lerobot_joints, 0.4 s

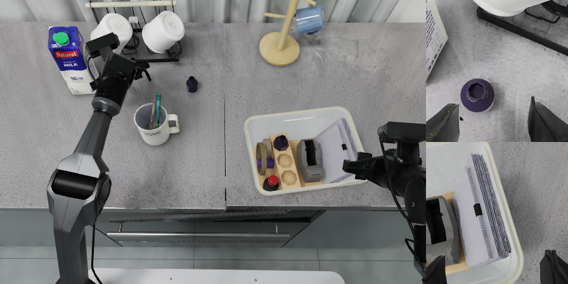R joints -8 62 -72 -1 65 2, 269 -321 222, 61 -6 -79, -8 -100 1, 60. L joints -15 126 -125 24 61 -49, 559 262 99, 55 26 -79, 47 -88 4, 44. Camera -3 8 849, 44 0 -90, 1 -100 1
{"right_j1.pos": -8.0, "right_j2.pos": 61.7, "right_j3.pos": -72.3, "right_j4.pos": -0.7, "right_j5.pos": 65.4, "right_j6.pos": 1.6, "right_grip.pos": 60, "left_j1.pos": -14.7, "left_j2.pos": 126.3, "left_j3.pos": -124.6, "left_j4.pos": 24.3, "left_j5.pos": 61.4, "left_j6.pos": -48.8, "left_grip.pos": 44}

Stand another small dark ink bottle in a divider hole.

{"right_j1.pos": -8.0, "right_j2.pos": 61.7, "right_j3.pos": -72.3, "right_j4.pos": -0.7, "right_j5.pos": 65.4, "right_j6.pos": 1.6, "right_grip.pos": 59, "left_j1.pos": -14.1, "left_j2.pos": 126.0, "left_j3.pos": -124.2, "left_j4.pos": 26.1, "left_j5.pos": 62.2, "left_j6.pos": -48.7, "left_grip.pos": 45}
